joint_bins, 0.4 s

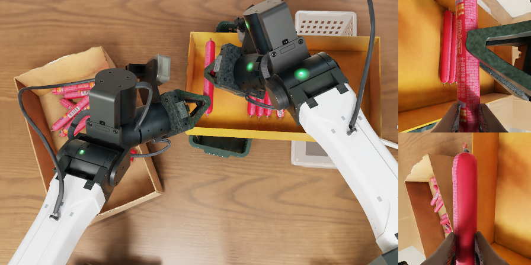R joints 28 108 92 -38 -30 45, 395 36 221, 25 67 -70, -5 -72 -70, 15. L joints -17 79 55 -16 35 -45, 340 54 224, 45 -72 -54, -1 -61 80, 16. Camera 144 -3 875, 21 9 -97, 2 -100 -9

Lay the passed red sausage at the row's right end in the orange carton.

128 128 128 128 128 128 29 128 128 128 128 128 128 100
